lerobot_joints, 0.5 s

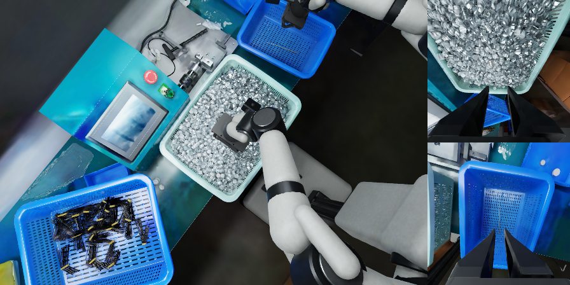R joints -58 40 -50 -59 47 63 -25, 533 -353 162, 20 5 -98, 28 -96 0, 17. L joints -97 16 -101 -81 39 47 -51, 449 87 218, 0 18 -98, -100 -2 0, 35. Camera 427 189 1003, 7 -9 -99, -80 -60 0
{"right_j1.pos": -58.1, "right_j2.pos": 39.7, "right_j3.pos": -49.6, "right_j4.pos": -58.5, "right_j5.pos": 46.9, "right_j6.pos": 63.1, "right_j7.pos": -25.0, "right_grip.pos": 19, "left_j1.pos": -97.0, "left_j2.pos": 16.2, "left_j3.pos": -101.5, "left_j4.pos": -80.6, "left_j5.pos": 39.0, "left_j6.pos": 47.5, "left_j7.pos": -51.4, "left_grip.pos": 39}

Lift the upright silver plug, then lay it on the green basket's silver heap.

{"done": true}
